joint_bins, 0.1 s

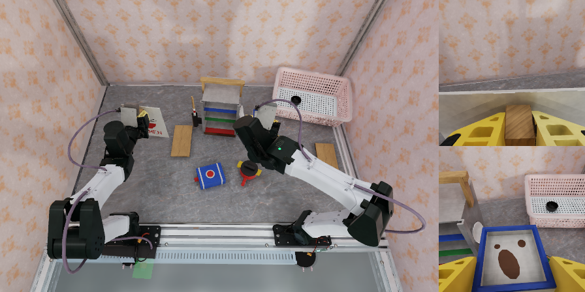R joints 50 73 66 -34 54 36, 312 -143 289, 90 -18 -39, -21 -98 -2, 57. L joints 3 67 30 29 7 1, 385 281 230, 98 -13 -15, -13 -99 0, 18. Camera -165 -1 939, 50 -1 -86, 0 -100 1

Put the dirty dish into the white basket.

114 126 129 129 115 120 140 128 128 128 128 128 128 0
